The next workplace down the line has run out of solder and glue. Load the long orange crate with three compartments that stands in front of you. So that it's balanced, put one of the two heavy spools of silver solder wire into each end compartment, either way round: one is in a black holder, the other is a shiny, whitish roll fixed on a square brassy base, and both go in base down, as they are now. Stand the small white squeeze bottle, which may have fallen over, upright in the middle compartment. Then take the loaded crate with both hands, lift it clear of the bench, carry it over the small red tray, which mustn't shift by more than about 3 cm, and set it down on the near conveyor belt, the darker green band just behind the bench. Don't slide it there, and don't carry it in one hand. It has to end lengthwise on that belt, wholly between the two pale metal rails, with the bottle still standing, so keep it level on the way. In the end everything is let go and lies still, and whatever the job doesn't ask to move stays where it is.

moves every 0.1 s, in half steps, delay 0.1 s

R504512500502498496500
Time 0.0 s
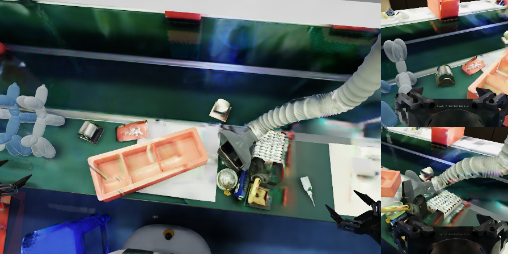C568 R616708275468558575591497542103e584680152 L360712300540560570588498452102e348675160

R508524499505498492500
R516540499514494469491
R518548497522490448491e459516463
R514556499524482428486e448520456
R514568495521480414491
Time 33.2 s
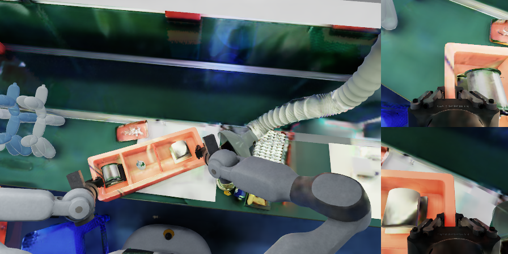C568 R511767337479584550592500539018e586646262 L403767300483588544593499538019e337651267

R504504500
R502504500
R502504500
R502504500
R502504500
R502504500
R502504500
R502504500
R502504500
R502494500 L498492500
R502484500 L498484500
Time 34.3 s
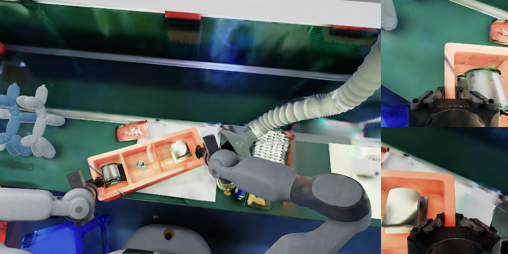C568 R511767337478584550592501539018e586646262 L403767300483588544593499537018e337651266

R502466502 L496464502
R503448510 L497450508
R500422530 L494430531
R497408542504504498490 L492416549504500500490
R502422570506510500490 L490434595504506500490
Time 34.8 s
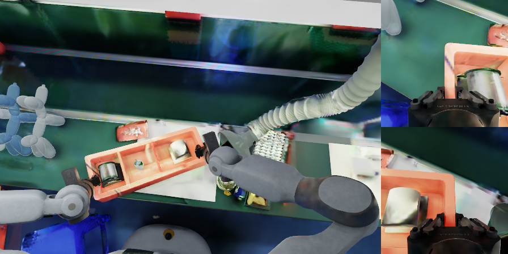C568 R511761335478585547592502539019e587642260 L402759300484589542593500537018e334649260

R507446590508512499490 L490458631506510500490
R512466595508516499490 L490476655506514500490
R511474591506518500490 L489480659506516502490
R511480587506520500490 L491484659504516502490
R511478587506520500490 L493484661506516502490
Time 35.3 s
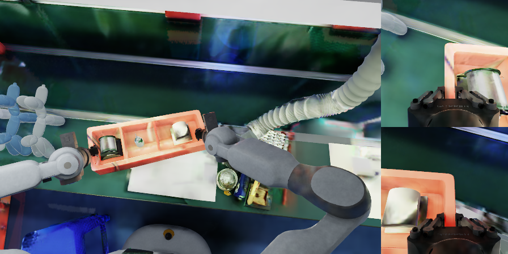C568 R513753350485585550596501528019e583639265 L401752327489590543597499526018e334645260

R511478587506520500490 L495484663506516502490
R511480587506520502490 L497486663504516500490
R509478588506518502490 L497484663504516500490
R509478588506518500490 L499482663506514502490
R509476588506520500490 L503480664506514502490
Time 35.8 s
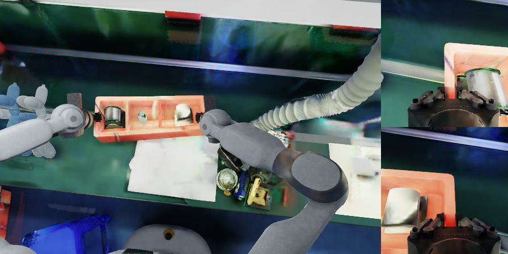C568 R516753369495585552600500510019e573642274 L402752366498590544600499507018e347641277

R509476586504520500490 L505480666506516502490
R507478588504518500490 L505480662506514500490
R505480592506516502490 L505480662506512500490
R506490598506512502490 L504488650506508500490
R508498604506508502490 L503494640506502500490
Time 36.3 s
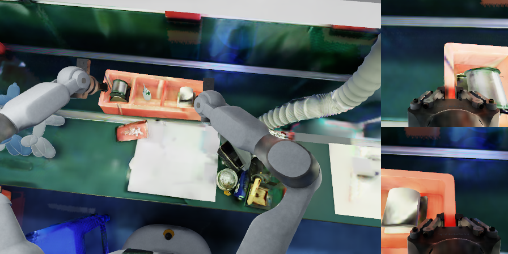C568 R519753387503585552600499495019e562647282 L406753401505590544600499491018e367645294

R504518578504506502490 L498514598506498500490e594540545
R502534552504504502490 L495530563508496501490e568534527
R496530526 L490526531506498502490
R497518514 L491514519
R501494514 L496490520
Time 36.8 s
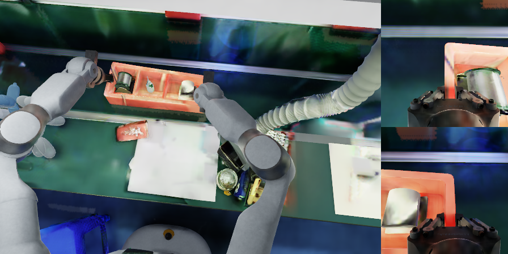C568 R519763398504585552600500492019e553656288 L407763415505590544600499490019e385654303

R503484516 L498480522506498500490e510492503
R503482514 L498478520e510488503
R503482514 L498476520506500502490
R501480514 L498474520506500502490
R501480514 L498474520506500502490
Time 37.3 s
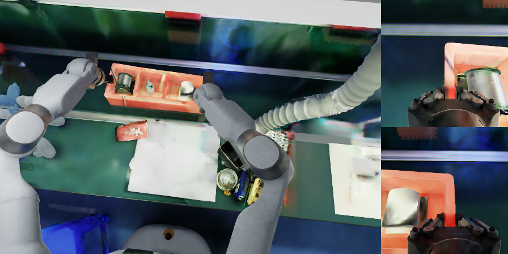C568 R519764398504585552600501492018e552657288 L407764415506590544600499490019e387655303

R503482512 L497478516
R503488508 L497484512
R500496502 L496492506
L496498504
L496498504
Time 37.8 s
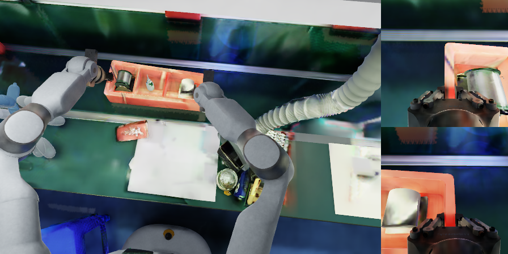C568 R519762400504584554600501492018e552657288 L407762417505589546600499490019e387654303

L496498502
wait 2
R502510500 L498510500
R502520500 L498518500
R502526498 L498526498
R502530496 L500528496
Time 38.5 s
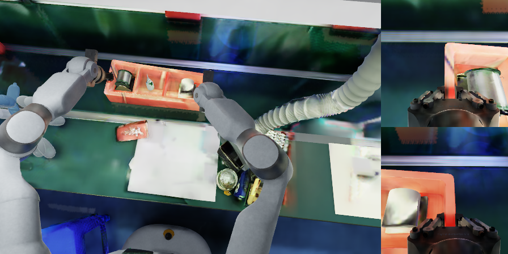C568 R519763400504584554600501492018e551657288 L407763418505588546600499490019e388655303

R502522498 L500522498e520502504
R502516500 L500514500e521498506
R502512500500500500517e490494505 L498508500500500500516
R502508502502500500517e490492505 L498504500500498500516
R504504500500500498513 L499508492498500500514
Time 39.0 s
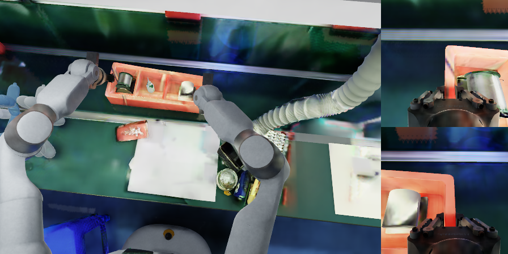C568 R519767400504584554600501492020e550659288 L406766418505588547600499490020e390656304

R497516488 L508528477492502499500
R493518489 L510530473492502499500e508504501
R495518490 L510532473492502499500
R495518488 L510532473492502501500
R495516490 L510526479494502498500
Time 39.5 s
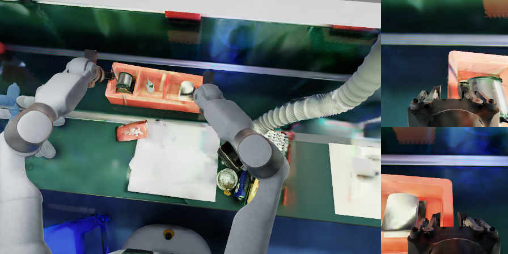C568 R520765401505584555600500491033e549658289 L405764420504587549600500491034e391655304

R495510492 L509516487
R498506496 L504508494
L500504496
hold
hold
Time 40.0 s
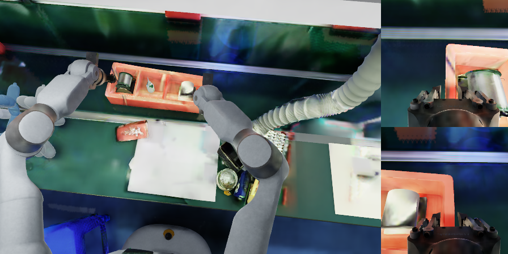C568 R519767400505584554600500492033e549658289 L406767418505588547600499491034e391655304

R500490496 L502490496
R500478494 L500480494
R499448486 L497450486
R498426478 L494428476
R493404460 L499408458
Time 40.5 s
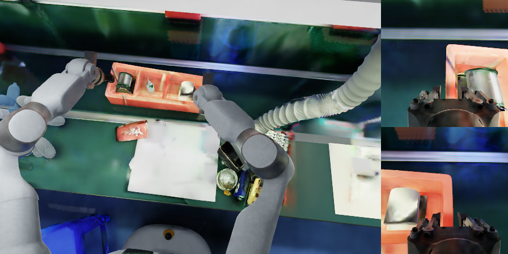C568 R520762397505585553600499491033e552654287 L405760415505588547600499491034e387649302

R490394447 L501404440e447394460
R485404443 L501418436e452406458
R486422447 L501436438
R489452459 L500462454
R492466475e528492480 L502474472
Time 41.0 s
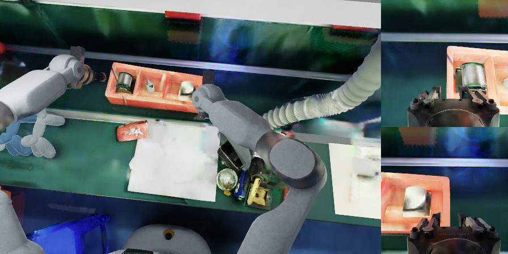C568 R518741385505584553600500491033e563639280 L404740403505588547600499491034e375628294

R495482490e519504488 L501488486
R498492498 L498494496
hold
hold
hold
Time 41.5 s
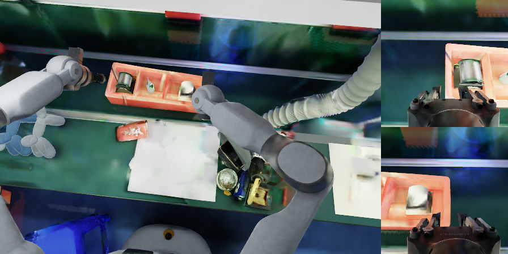C568 R518738383505584554600500492033e566638278 L404738400506588546600499490034e373625292

hold
hold
hold
hold
hold
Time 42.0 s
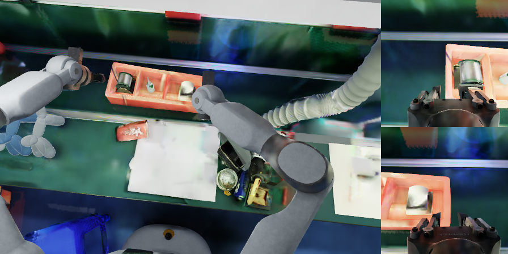C568 R518738383505584554600500492033e566638278 L404738400506588547600499490034e373625291

hold
hold
hold
hold
hold
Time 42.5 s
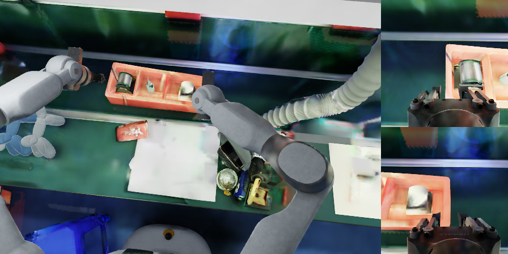C568 R518738383505584554600500492033e566638278 L404738400506588547600499491034e373625291

done
